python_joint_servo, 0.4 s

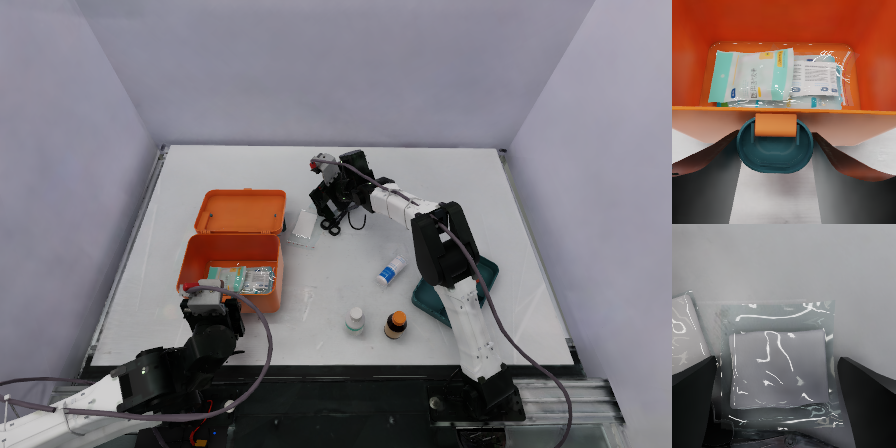R joints 27 141 109 -11 -19 -21, 538 7 22, 49 60 -63, 81 -58 7, 86. L joints -62 21 15 -31 -57 -34, 186 232 106, 94 0 -33, 1 -100 2, 49. Camera -96 9 839, 56 -2 -83, -2 -100 2
right.servo_j([0.469, 2.455, 1.909, -0.187, -0.330, -0.372])
right.gripper.move(0.086)
left.servo_j([-1.089, 0.366, 0.254, -0.547, -0.987, -0.599])
left.gripper.move(0.049)

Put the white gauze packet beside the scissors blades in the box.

right.servo_j([0.443, 2.477, 1.943, -0.248, -0.382, -0.345])
left.servo_j([-1.090, 0.370, 0.255, -0.559, -0.985, -0.584])
left.gripper.move(0.005)
